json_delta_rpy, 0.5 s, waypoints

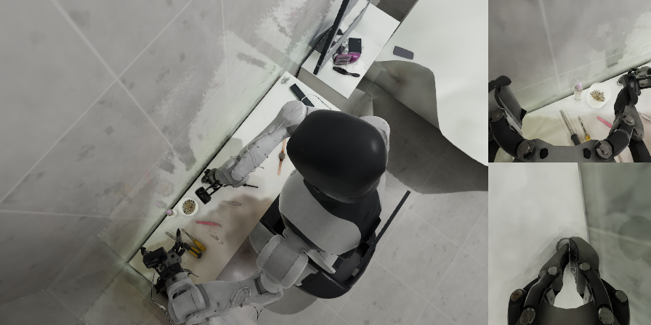R 418 175 12, 45 35 -82, 89 -16 42, 0. L 356 446 282, 89 -37 -28, -39 -92 -3, 120. Camera 144 247 1383, 13 -17 -98, -78 -62 0

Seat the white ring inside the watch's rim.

{"right": {"position": {"x": 0.5, "y": 0.9, "z": -4.6}, "rotation": {"roll": -0.2, "pitch": 0.6, "yaw": 0.0}}}
